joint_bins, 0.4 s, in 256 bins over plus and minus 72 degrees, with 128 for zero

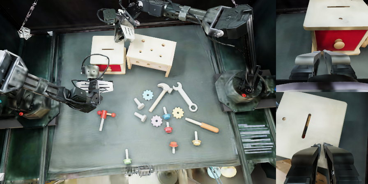R joints -34 35 -23 31 53 -56, 263 84 126, -10 58 -81, 99 17 0, 3. L joints -13 12 44 64 69 -143, 117 176 70, 85 -6 -53, -8 -100 -2, 4. Camera -244 20 825, 33 -2 -94, -8 -100 0

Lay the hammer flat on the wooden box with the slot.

128 126 125 126 133 131 10 127 128 128 127 129 128 15
